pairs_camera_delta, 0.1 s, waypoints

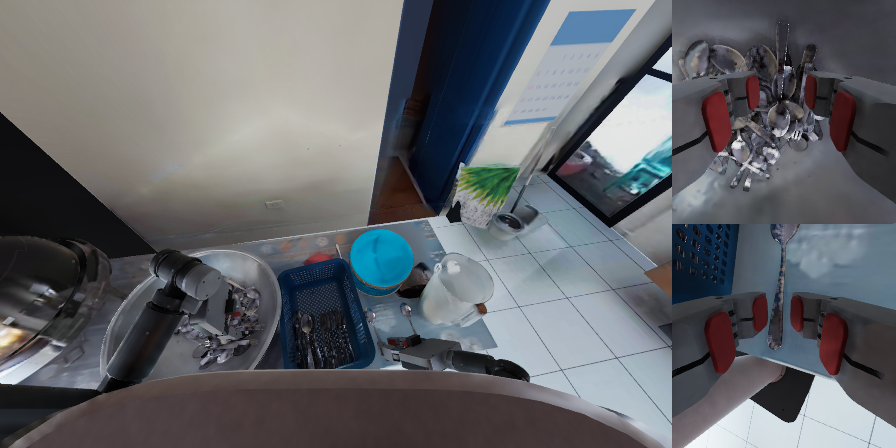R 178 435 822, -44 31 84, 88 -3 47, 32. L -338 342 779, 0 63 78, 15 77 -62, 58. Base. Head 0 50. Camera 933, 0 -63 -77

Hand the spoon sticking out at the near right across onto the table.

R: position x=+4 y=+1 z=+2 rotation rx=+2.4 ry=+5.3 rz=-3.8 grip=+3 | L: position x=+0 y=+0 z=+0 rotation rx=-0.2 ry=+0.0 rz=+0.2 grip=+5 | base forward=+0 left=+0 turn_left=+0.0
